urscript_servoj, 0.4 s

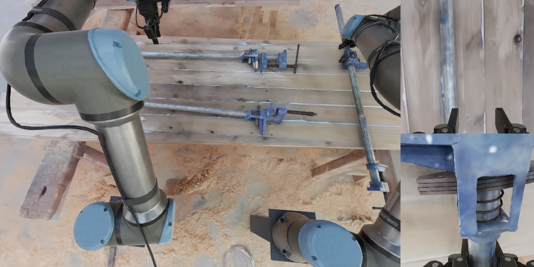R joints -106 -146 -57 -50 105 167, 831 -600 32, 32 19 -93, -3 98 19, 26. L joints -82 -128 -64 -83 91 99, 732 267 150, -10 -2 -100, -100 2 10, 44. Camera 67 -1 758, 36 7 -93, 8 -100 -4
servoj([-1.8489, -2.5450, -0.9988, -0.8711, 1.8348, 2.9115]) # right
rq_move(179) # right
servoj([-1.4353, -2.2279, -1.1157, -1.4475, 1.5817, 1.7265]) # left
rq_move(128) # left

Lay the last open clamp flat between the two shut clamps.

servoj([-1.8430, -2.4588, -1.0833, -0.7862, 1.8551, 2.9091]) # right
rq_move(254) # right
rq_move(130) # left
